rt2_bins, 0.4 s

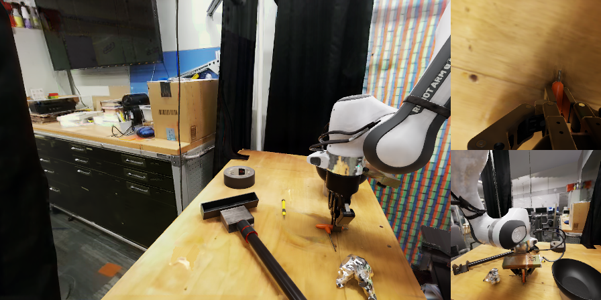R 437 17 13, 0 0 -100, -45 89 0, 14. Camera 385 609 420, 54 -78 -32, -83 -55 -4

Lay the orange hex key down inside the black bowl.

0 128 128 156 128 128 128 254
